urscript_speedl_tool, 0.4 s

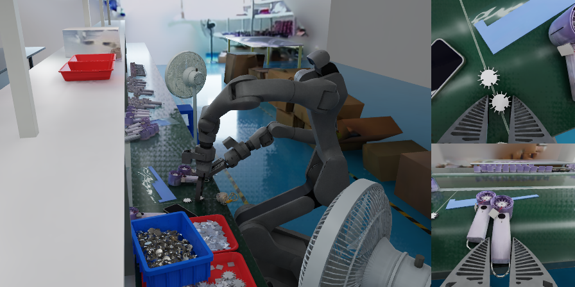R -42 790 1739, -84 54 -12, -14 0 99, 42. L -74 798 1513, -13 99 2, 16 0 99, 43. Base. Camera 816, 0 34 94, 100 0 0

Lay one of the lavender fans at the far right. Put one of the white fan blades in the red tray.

speedl(in_tool([0.079, 0.000, -0.048, 0.00, -0.01, 0.00]), a=5) # right
rq_move(179) # right
speedl(in_tool([0.011, 0.000, -0.075, 0.00, 0.00, -0.01]), a=5) # left
rq_move(178) # left
set_base([0.000, 0.000, 0.000])
